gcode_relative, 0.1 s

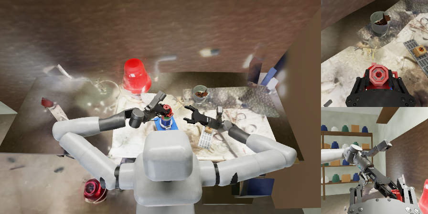R 329 -121 318, 17 89 42, 98 -18 0, 68. L 406 -17 249, 56 -60 -57, -73 -69 1, 36. Camera -124 25 1135, 52 -1 -86, -3 -100 -1

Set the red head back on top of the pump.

T1 G91 G1 X0.0 Y0.0 Z0.0 A0.0 B0.0 C0.0 S68.1
T2 G91 G1 X-0.4 Y-0.1 Z-2.0 A0.0 B0.0 C0.0 S0.0
